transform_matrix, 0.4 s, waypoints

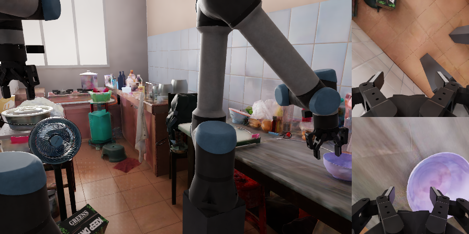R -69 -698 88, -10 -17 -98, -49 -85 20, 60. L 331 254 309, 1 0 -100, -67 -74 -1, 85. Camera -535 154 430, 86 -44 -25, -45 -89 0
right matrix: 0.865 -0.490 -0.102 -0.069 -0.501 -0.848 -0.172 -0.698 -0.002 0.200 -0.980 0.088; gripper: 0.060
left matrix: 0.743 -0.669 0.009 0.331 -0.669 -0.743 0.004 0.254 0.004 -0.009 -1.000 0.309; gripper: 0.085

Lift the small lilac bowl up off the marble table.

right matrix: 0.865 -0.491 -0.102 -0.071 -0.501 -0.848 -0.174 -0.695 -0.001 0.202 -0.979 0.057; gripper: 0.028
left matrix: 0.743 -0.669 0.009 0.331 -0.669 -0.743 0.004 0.254 0.004 -0.009 -1.000 0.308
